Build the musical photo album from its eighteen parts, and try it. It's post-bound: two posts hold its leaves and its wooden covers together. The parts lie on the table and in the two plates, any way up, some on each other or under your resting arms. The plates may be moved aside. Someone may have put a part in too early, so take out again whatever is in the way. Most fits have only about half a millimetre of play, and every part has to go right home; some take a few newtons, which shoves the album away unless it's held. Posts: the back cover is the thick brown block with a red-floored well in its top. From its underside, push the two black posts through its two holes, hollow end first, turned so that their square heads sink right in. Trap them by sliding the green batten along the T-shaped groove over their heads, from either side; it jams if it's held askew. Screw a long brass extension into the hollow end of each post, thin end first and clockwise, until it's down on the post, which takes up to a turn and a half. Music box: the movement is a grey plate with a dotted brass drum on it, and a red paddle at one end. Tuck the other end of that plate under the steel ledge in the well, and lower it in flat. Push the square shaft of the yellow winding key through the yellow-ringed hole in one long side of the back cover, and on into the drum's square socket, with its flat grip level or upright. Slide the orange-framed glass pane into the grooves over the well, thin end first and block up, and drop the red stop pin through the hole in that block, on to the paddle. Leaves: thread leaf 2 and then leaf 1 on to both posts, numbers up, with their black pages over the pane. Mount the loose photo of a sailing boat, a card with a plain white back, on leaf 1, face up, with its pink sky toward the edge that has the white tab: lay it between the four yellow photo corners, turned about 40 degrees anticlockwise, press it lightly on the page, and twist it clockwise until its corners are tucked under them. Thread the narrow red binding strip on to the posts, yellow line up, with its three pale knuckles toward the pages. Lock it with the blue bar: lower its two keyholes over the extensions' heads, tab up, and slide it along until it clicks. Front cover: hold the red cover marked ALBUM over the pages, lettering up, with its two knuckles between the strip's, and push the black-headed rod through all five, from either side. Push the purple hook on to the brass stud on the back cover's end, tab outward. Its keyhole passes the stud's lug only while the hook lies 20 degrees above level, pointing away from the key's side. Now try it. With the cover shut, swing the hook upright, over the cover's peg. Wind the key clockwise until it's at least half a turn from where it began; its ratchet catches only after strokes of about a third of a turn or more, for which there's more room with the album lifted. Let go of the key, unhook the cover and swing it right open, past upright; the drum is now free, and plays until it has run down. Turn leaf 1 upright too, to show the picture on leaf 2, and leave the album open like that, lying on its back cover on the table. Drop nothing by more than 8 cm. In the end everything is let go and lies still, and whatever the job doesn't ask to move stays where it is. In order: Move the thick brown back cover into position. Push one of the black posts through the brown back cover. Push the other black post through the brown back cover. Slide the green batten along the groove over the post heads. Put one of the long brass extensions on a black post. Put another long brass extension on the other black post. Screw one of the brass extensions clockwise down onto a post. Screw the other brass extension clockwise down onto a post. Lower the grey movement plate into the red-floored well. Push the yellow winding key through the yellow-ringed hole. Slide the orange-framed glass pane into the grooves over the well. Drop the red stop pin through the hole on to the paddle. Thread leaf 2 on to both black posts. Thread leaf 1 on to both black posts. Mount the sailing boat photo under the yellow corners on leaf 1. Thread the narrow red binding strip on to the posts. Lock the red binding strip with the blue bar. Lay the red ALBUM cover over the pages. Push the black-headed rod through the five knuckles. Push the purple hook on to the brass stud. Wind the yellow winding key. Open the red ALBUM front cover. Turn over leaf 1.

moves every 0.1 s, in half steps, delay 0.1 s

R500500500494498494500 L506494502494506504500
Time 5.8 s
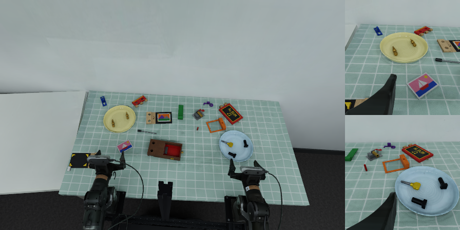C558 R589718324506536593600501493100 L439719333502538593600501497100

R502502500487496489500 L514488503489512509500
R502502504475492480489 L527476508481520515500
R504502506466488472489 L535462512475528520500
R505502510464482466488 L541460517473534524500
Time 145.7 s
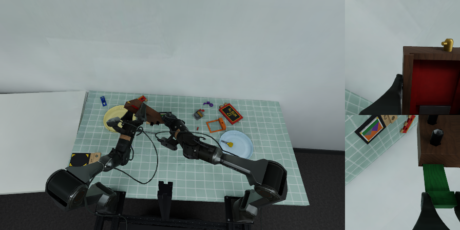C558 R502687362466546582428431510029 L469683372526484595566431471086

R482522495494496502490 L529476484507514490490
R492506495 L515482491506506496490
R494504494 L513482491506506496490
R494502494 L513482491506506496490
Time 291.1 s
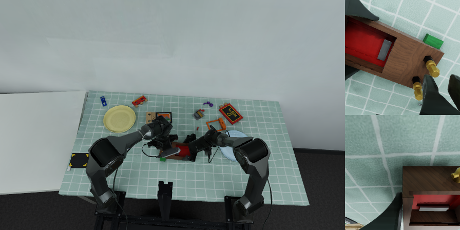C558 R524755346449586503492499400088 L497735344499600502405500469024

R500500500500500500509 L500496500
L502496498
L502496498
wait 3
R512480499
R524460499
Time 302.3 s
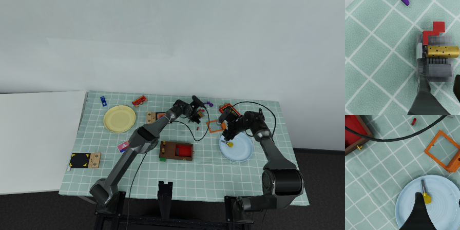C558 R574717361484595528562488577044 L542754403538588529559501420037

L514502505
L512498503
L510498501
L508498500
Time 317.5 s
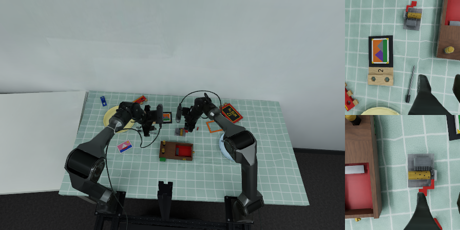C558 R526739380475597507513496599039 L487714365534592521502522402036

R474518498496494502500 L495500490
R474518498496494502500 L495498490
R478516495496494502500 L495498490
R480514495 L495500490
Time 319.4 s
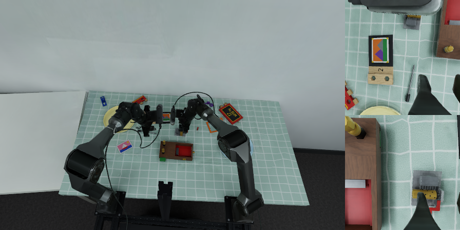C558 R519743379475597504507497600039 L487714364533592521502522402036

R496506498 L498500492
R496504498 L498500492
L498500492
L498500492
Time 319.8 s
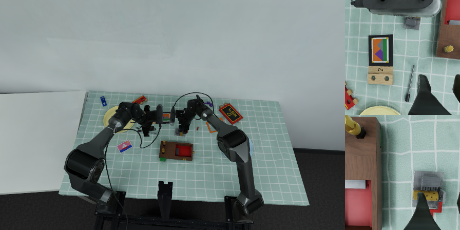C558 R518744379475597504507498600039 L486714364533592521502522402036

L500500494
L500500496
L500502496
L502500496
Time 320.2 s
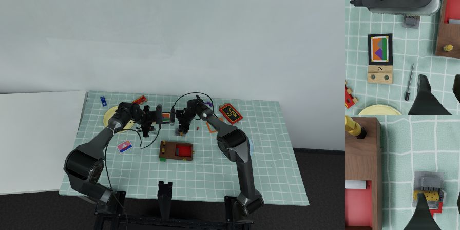C558 R518744379475597503507498600039 L486714364533592521502522402036

L502500496
L502500496
L502500496
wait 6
R496516500498506500500
R492528500498510502500
R492532500498510502500
R492532502500510500500
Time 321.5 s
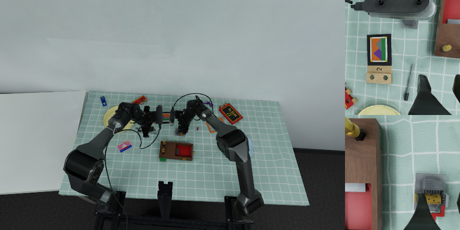C558 R517746379474597503508499600039 L486714363533592521501522402036

R494530500500508500500
R496528500500506500500
R500522500
R500520500
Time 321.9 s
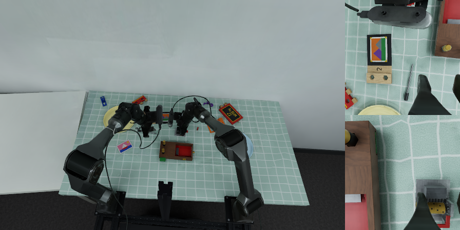C558 R516750379474597504511499599039 L486714363533592521501522402036

R498520498
R498518498
R498516498
R500516498
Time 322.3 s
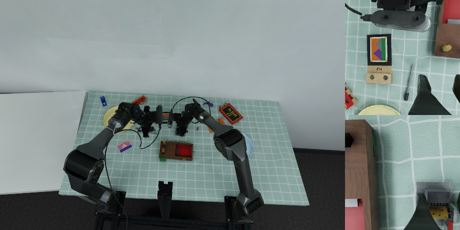C558 R516752379474597504511499599039 L486714363533592521501522402036

R500514500
R500512500
R502510498
R502506498
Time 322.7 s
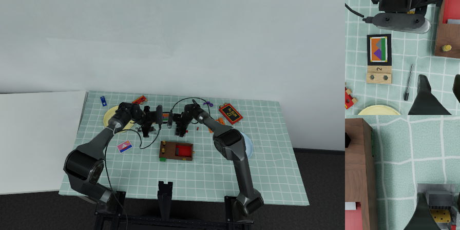C558 R515753379474597504511499599039 L486714363533592521501522402036

R502506498
R502504498
R502504500
R502504498
R502504498
R502504500
R502504498
R502504500
R502504498
R502504498
R502504500
R502504500
R504504502500504500500
R504504502
R504504502
R504504500
R504504502
R504504500
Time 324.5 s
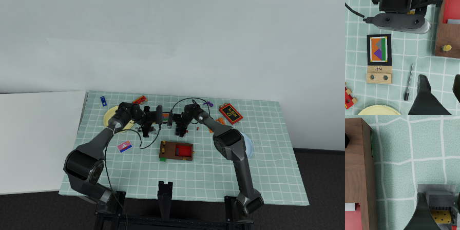C558 R515753379474597504512499599039 L486714363533592521501522402036

R504502500
R504502500
hold
hold
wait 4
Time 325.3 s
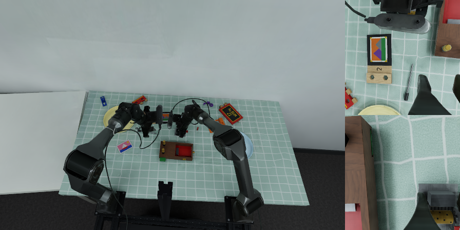C558 R516754379475597504512499599039 L486714363533592521501522402036

hold
R500498502500500500475
R500498502500500500475
R500498500500500500487
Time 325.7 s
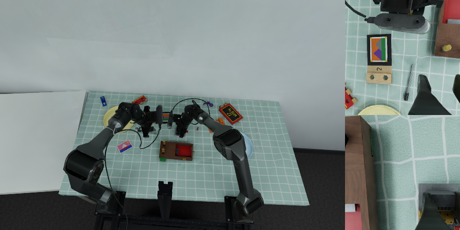C558 R516754379475597504513499599026 L486714363533592521501522402036

R498498500500500500489
R500498500500500500489
R500498502500500500489
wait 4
R498476498
R498456496
R495434478502498498490
R496420462504496496490
R498430438503494492490
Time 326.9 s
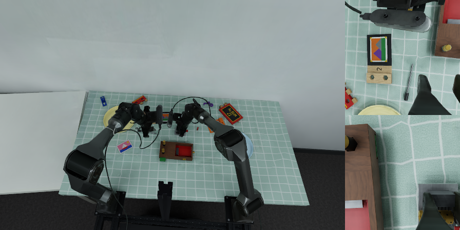C558 R515749378474596504514499599026 L486714363533592521501522402036

R505452420501492488490
R509468413499494486490
R517484413497494484490
R521492419499494486490
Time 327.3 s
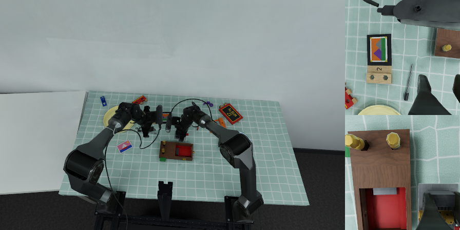C558 R515741366479598504511499599026 L486714363533592521501522402036

R524498428499496486490
R520504443499496488490
R517504459501496492490
R514504469504496494490
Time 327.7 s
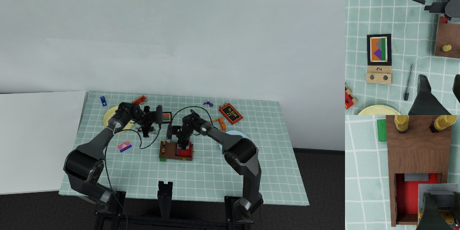C558 R519741353486599500510501600026 L486714363533592521501522402036

R509500481504496496490
R507504488504498496490
R505506490
R505508490
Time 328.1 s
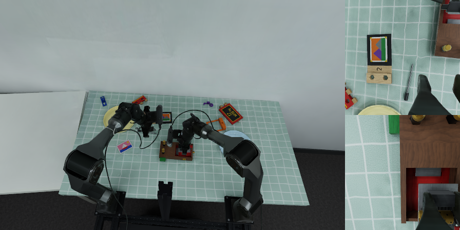C558 R520742349488599500509502600026 L486714363533592521501522402036

R504504494
R502504498
R502506502
R502508502
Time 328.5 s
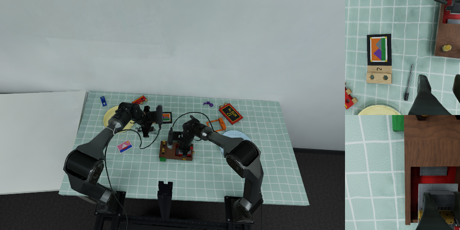C558 R521744348489599500510501600026 L486714363533592521501522402036

R502508502
R502508502
R502506502
R502506500
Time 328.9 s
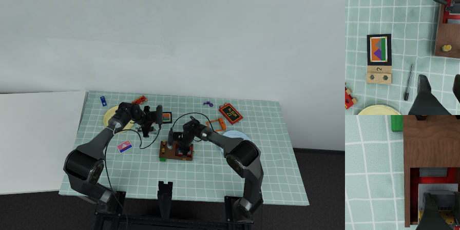C558 R520745348488599501510501600026 L486714363533592521501522402036

R502506500
R502506500
R502504500502494498490
R502504500502494498490
R502504500
R502504500
R502504500
R502504500
R502504500
R502504500
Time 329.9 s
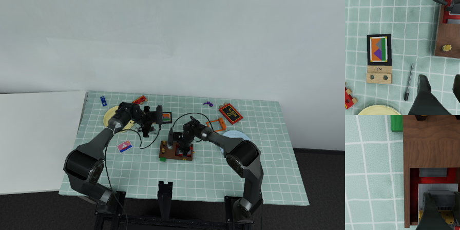C558 R520745348488599501509500600026 L486714363533592521501522402036

R502504500
R502504500
hold
hold
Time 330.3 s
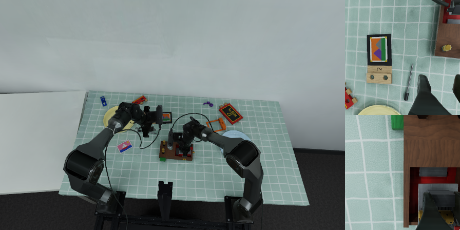C558 R521745348489599501508499600026 L486714363533592521501522402036

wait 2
R502510500498502498490
R502516500496502498490
R504520502494502500490
R502512502
R500510502
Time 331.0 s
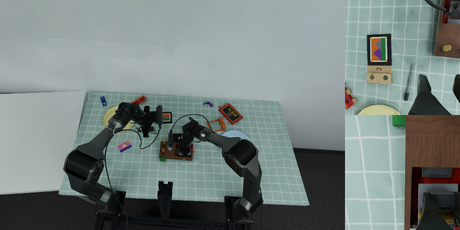C558 R521748348490600500507501600026 L486714363533592521501522402036

R500512502494502502490
R500510500494504502490
R500508500494504502490
R498506502494504502490
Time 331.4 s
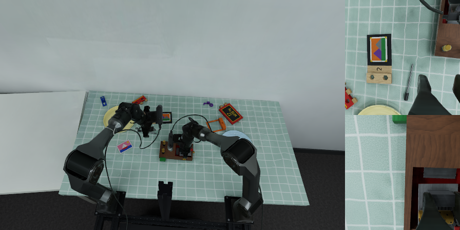C558 R521750348490600498506503600026 L486714363533592521501522402036

R498504502496504502490
R498502504
R496498504
R496496504
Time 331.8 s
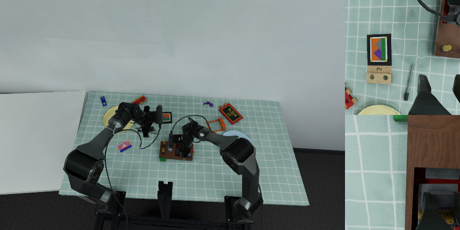C558 R522752347491599496506504600026 L486714363533592521501522402036

R496496504
R496494504
R496496504
R496496504
R496496504
R496496504
R496496504
R496496504
R498496504
R498496504
hold
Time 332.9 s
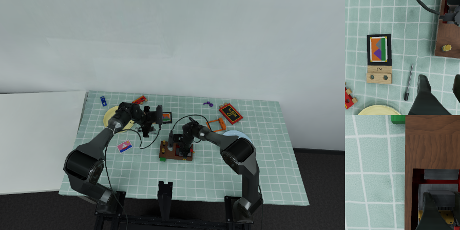C558 R521751348489599496508505600026 L486714363533592521501522402036

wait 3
R500502500
R500506500
R498510500
R498510500
R498510502
R498506504
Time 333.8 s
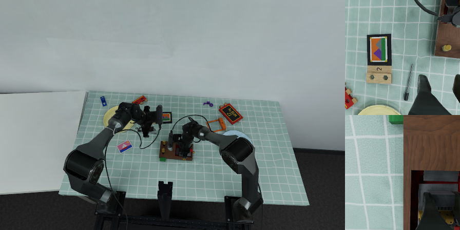C558 R521752348490599496508505600026 L486714363533592521501522402036

R498504504
R498506506
R500506504504500500490
R500504502506500500490
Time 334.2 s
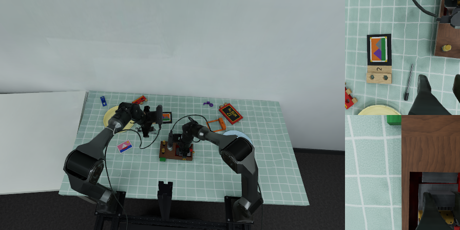C558 R521753348489599496508505600026 L486714363533592521501522402036

R500506500508500500490
R500506498510500499490
R500506498508500500490
R500504498508500498490
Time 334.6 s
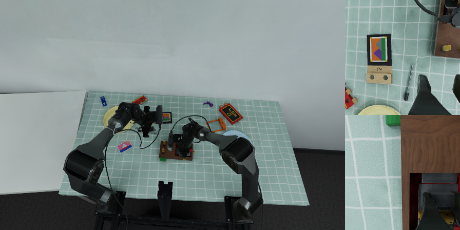C558 R521753349489599498509503600026 L486714363533592521501522402036

R502504498506498498490
R502504498506498498490
R502504498
R502504498
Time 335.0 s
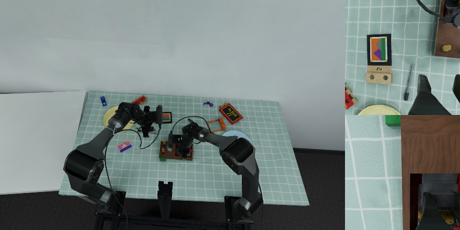C558 R521753348489599500509501600026 L486714363533592521501522402036

R502504498
R502504498
R502504500
hold
